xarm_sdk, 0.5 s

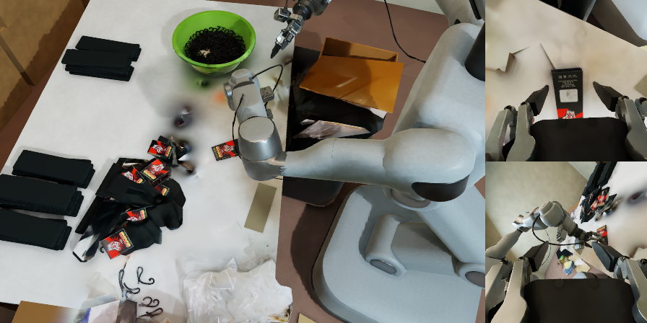R 509 -193 297, 1 97 -23, 49 -21 -85, 82. L 490 -5 39, -7 -6 -100, -74 67 1, 82. Camera 151 695 1192, 24 -45 -86, -87 -49 1
right.set_servo_cartesian([508.8, -193.4, 296.7, -105.3, -28.7, 6.9])
right.set_gripper_position(696)
left.set_servo_cartesian([489.9, -5.2, 38.7, 179.5, -5.2, -132.0])
left.set_gripper_position(695)

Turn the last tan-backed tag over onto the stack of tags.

right.set_servo_cartesian([499.4, -121.7, 292.7, -95.6, -20.5, 2.2])
left.set_servo_cartesian([482.3, 7.1, 82.1, 180.4, -5.4, -127.6])
left.set_gripper_position(696)
